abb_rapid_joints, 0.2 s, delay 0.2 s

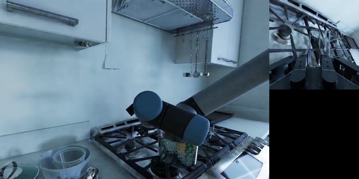R joints -151 -51 89 -145 -150 22, 657 276 165, 55 -69 -47, -30 -69 65, 21. Camera 228 743 371, 76 -64 -8, -64 -77 4
MoveAbsJ [-150.8,-50.6,88.9,-145.5,-150.4,22.3], vmax, fine, tool0;
g_MoveTo 20.8;

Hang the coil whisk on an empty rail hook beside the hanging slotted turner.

MoveAbsJ [-151.1,-52.3,89.7,-149.2,-148.6,18.4], vmax, fine, tool0;
g_MoveTo 0.0;
